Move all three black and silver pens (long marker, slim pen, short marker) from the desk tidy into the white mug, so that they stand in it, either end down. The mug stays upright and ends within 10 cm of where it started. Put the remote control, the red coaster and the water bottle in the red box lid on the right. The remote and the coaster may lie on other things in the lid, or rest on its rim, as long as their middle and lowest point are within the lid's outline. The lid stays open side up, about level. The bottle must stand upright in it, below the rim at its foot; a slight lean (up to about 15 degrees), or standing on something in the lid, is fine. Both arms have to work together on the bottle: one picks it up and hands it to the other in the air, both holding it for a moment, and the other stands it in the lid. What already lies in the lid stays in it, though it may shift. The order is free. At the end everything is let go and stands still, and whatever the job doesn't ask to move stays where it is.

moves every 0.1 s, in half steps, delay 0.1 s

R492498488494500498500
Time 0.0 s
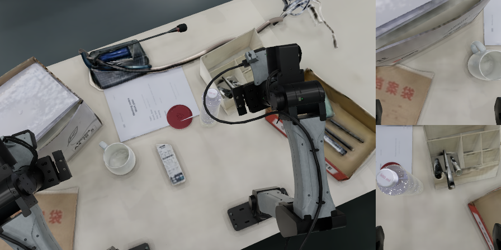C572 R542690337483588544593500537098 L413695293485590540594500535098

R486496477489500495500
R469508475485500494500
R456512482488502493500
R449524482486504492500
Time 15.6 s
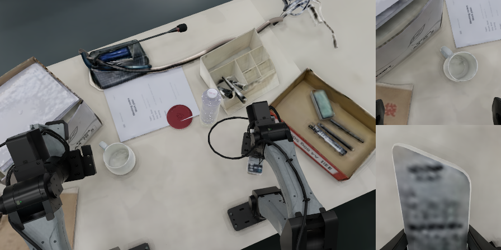C572 R555747314507599510598495481047 L432693300494587549599498515094

R570462541505508498500 L569526521509510495500
R570462541504508500500 L566526523509508495500
R570462541504508500500 L565528522509508495500
R570464541504508500500 L565528522508510497500
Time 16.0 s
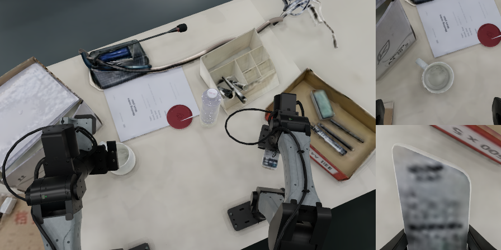C572 R567745318509599507595493470047 L445695306502583556600496502094

R570466541504508500500 L565528522508510497500
R572468540504508500500 L565528522508510497500
R572468540504510500500 L563528521508510497500
R575470539504512500500 L563528521507510499500
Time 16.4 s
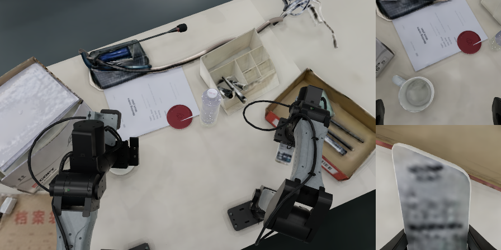C572 R579744321508600504592494462047 L458697312510579561599495490094

R575472539504512500500 L562530523507510499500
R577472540504512500500 L562536527506510500500
R577474540504512500500 L562542529504510500500
R579476539507514499500 L562544527502510501500
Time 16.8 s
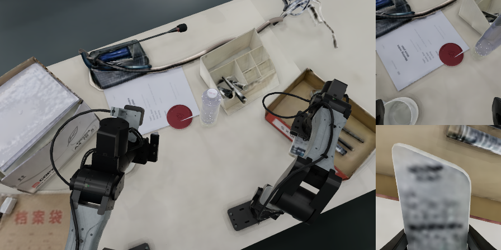C572 R591743325506600501588495453047 L471698317518573566598495479094

R581480535506516500500 L562542527502512501500
R581482535506516500500 L562540527504512502500
R580486532507516499500 L562542527504512502500
R579490530507516499500 L562544527504514502500
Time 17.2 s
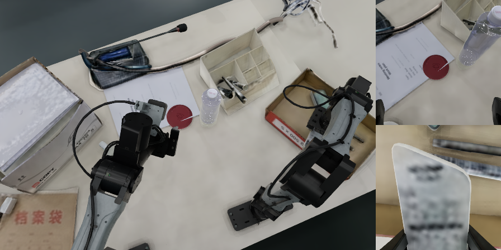C572 R603744328504600500583496444047 L484700322526568568595495469094

R577496523510518497500 L562544527506514502500
R578502521512518496500 L563544526505514504500
R572514514513518494500 L565544526504516506500
R563518510514516493500 L559542526504514506500
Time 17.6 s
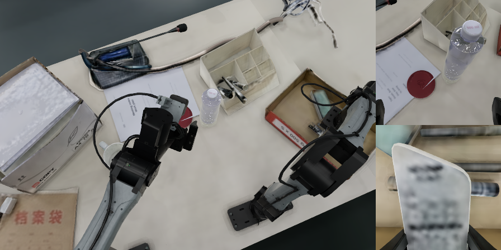C572 R614748328503600500576498436047 L497703328534564569591496459094

R543510511511510494500 L539534520502510505500
R524516505508506497500 L532524517503508503500
R513526501506504500500 L529518520506506502500
R510530497504504500500 L530514521506506500500
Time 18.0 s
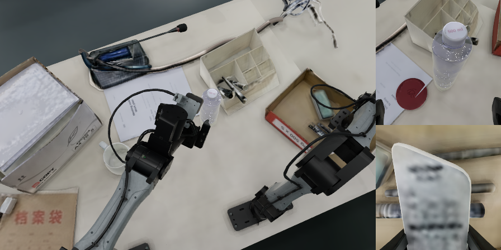C572 R621751329507600506572499431047 L505708331537563568588498453094

R508526497 L525514519504506502500
R506514502 L516506513
R505512504 L514502514
R504514506 L513496516
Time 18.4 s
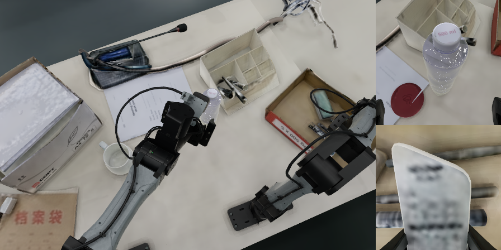C572 R622755328507600506571500430047 L508711333538563567587500451094

R502516505 L512498518
R500516504 L512502518505500498500
R502516505 L512504518
R502514505 L509504515
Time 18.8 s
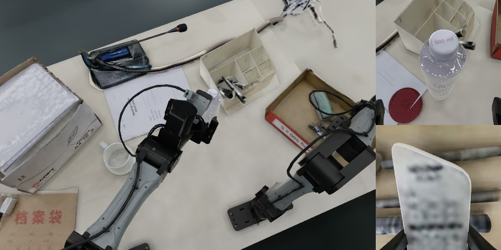C572 R622758328507600506571500430047 L510711335539562568587500450094

R502508505 L505504509
R502506505 L504500506
R502506505 L502496505
R502506505 L501496507
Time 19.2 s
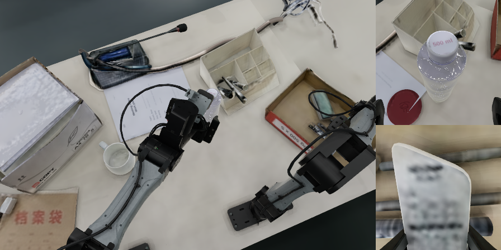C572 R622759328507600507571500430047 L511713336539562568587500450094

R500506504 L501496507
R500506504 L500498504
R501506503
R501506503
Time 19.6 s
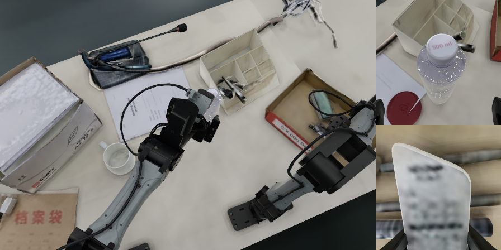C572 R622759328507599507571500430047 L511712336540561568587500450094

R499506502
R499506502
R499506502
R499506502499502502519
R499506502499502502519
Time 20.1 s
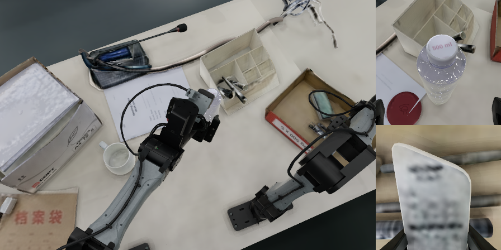C572 R623759328508599507571500430051 L511712336540561568587500450094

R498502499501502503512
R499492502
R501490503
R502490501
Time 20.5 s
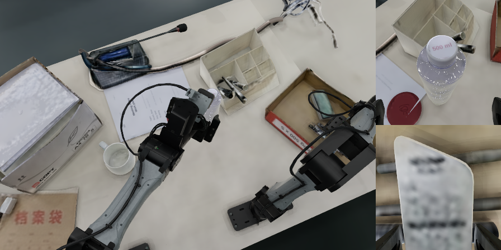C572 R622761328506600507571501430066 L511712336540561568587500450094

R496464500503498497500 L507506509
R490436498505496498500 L512514518
R474418500515486495500 L521524528
R466408510527478492500 L527532530
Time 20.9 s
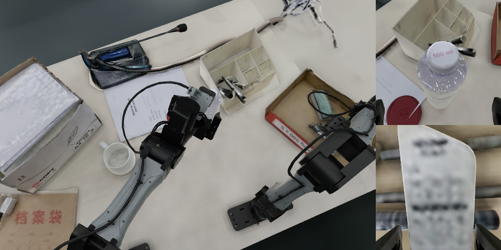C572 R620758327503600506572502430066 L512713339540560569587500450094

R451420510531470493500 L527534535
R432440503529466499500 L525534534
R425456500525464502500 L520530530
R423460499528462500500 L517526526
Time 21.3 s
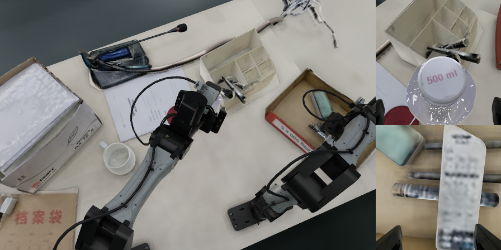C572 R613746326506597522579509439066 L517719345540561569587500450094

R422460501530460499500 L512518518499500502494
R421462503530460499500 L510512513500500500494
R423462503530460499506 L506508507502500501488
R421464503530460501506 L505506504500500500488
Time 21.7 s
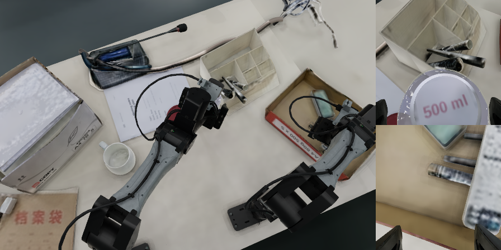C572 R601740325501593536588516455067 L519722348539561569587501450086

R418464501530460501508 L504506502499500502488
R417464503530458499505 L504506502499500502488
R417464503530458499507 L503506499497500501488
R417466503530458499505 L503504499497502501488
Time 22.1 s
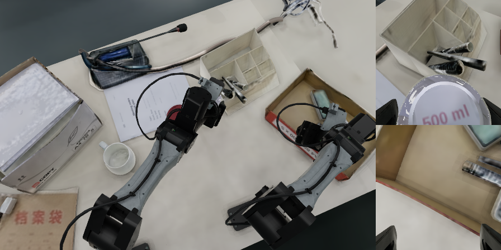C572 R590735323495587549594521473077 L519722349539560569587501450068

R418466501532458500508 L502504496497502501488
R418466501532458500506 L500504496497502501488
R416466500532458500507 L502480496497502501488
R416466500532458502505 L502454496497504501494
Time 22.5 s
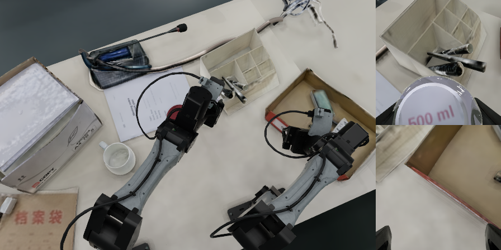C572 R579731322486579560597523493086 L519721349539561569587501450057

R415468498532458502507 L503446493500518500494
R416466499532460502505 L507442492505534498494
R415466498532460500506 L507452483505546498504
R415466496532460502505 L503458477505552498500
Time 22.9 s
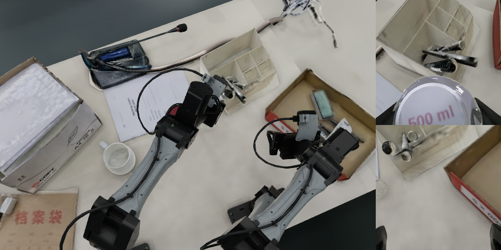C572 R568726321474570567597522514094 L520718347543565563582502443057

R415468491531460504500 L502458473508556497500
R418470490529460503500 L506454468509560495500
R416470488529460503500 L510452465507562492500
R419470487531462504500 L511450463508562490500
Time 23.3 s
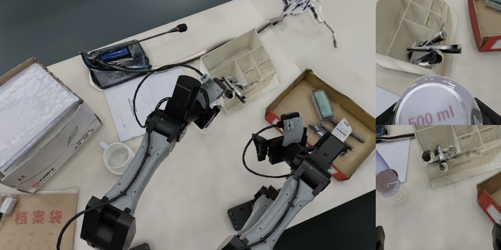C572 R557722319462559571592517534097 L520717344555567550566501425057

R420472485530462506500 L512456464509562489500
R424472486530464506500 L512468464506562490500
R426472485528464505500 L512474464505562489500
R431478485523468507500 L514474467505560487500
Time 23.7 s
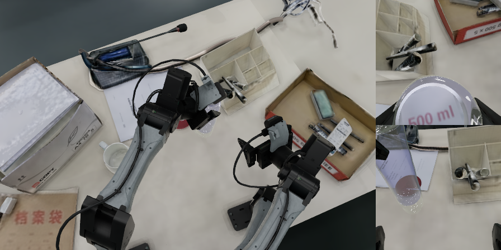C572 R545719318449548571584509554097 L520714338567567531543499410057

R449486488513478510500 L512470477508546486500
R457492489507482509500 L512468481509540484500
R462494493505486509500 L508470480509536484500
R464496494506486507500 L505472483506534485500
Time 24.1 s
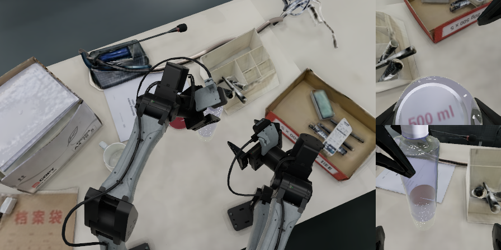C572 R538717317439539569575503566097 L522713334573566516522498403057

R472500495502490505500 L504476484503528486500
R480506501 L505474487506524485500
R485506505 L503472486504520484500
R488508508497502501500 L502470484503518486500
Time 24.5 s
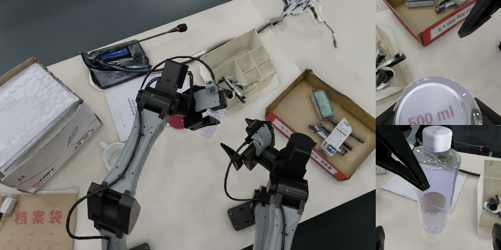C572 R533716316433535565570501572097 L522713332576565507510499401057

R490510509 L500470483501516487500
R493510508497502501500 L502472486501514487500
R498508506 L501476492501510487500
R500506504 L500478496501508487500
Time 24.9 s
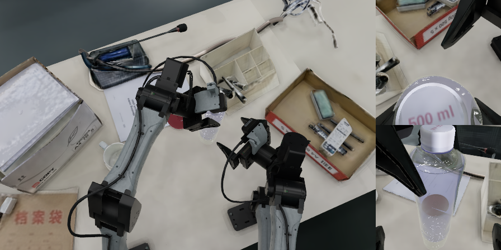C572 R531716317431534564569502572097 L523711330577564503504500400057

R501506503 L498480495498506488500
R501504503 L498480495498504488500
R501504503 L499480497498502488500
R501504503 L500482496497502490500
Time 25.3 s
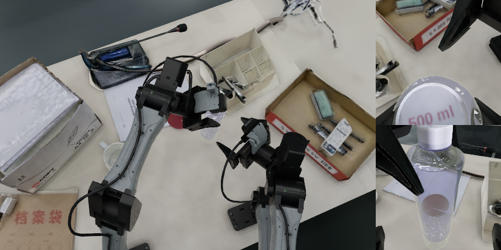C572 R531717318432534564569502572097 L523710330578563502502500400057

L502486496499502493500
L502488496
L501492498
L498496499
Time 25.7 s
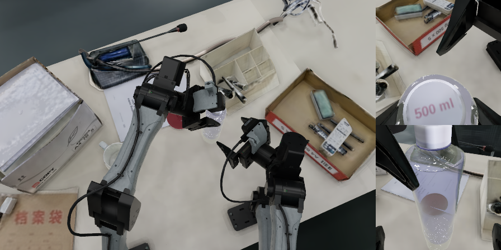C572 R531717318432535565570502572097 L523709330580560500501499400057

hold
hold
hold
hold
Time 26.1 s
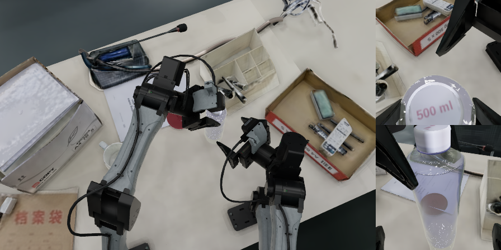C572 R531717318433535565570502571097 L523709330580560500501499400057

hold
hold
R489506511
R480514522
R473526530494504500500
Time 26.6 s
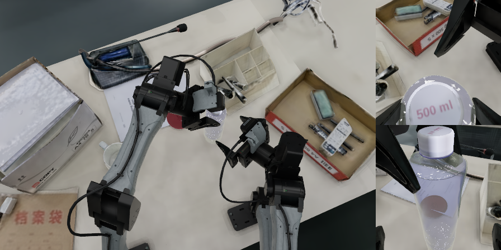C572 R529717319431533565568499573097 L522709330580560500501499400057

R477534536489510500500
R484536539487512499500
R499530530487514499500
R500524526490512498500
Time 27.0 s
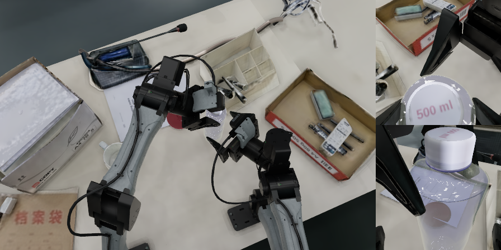C572 R524719323430533564567499574097 L522709330580560500501499400057

R495516522494508500500
R491516522494506500500
R492520519492506499500
R496518516494506498500
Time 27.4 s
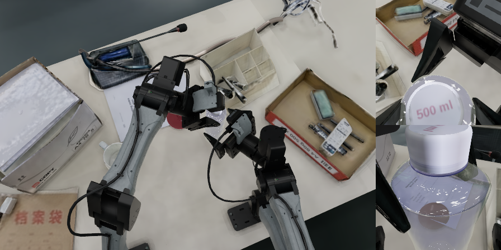C572 R522721326431533565568500573097 L522709330580560500501499400057

R498514516494506498492
R496514516496506498492
R497512514496504498484
R500512511494504498484
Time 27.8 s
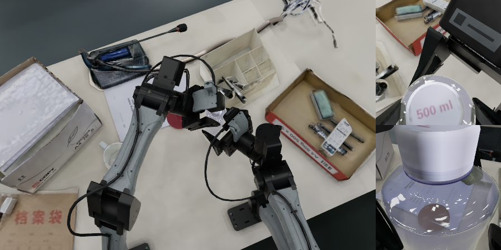C572 R520722328432534565569501573087 L522709330580560500501499400057

R501510509494504498484
R501508507496502498484
R501504507498502499484
R502504505498502499484
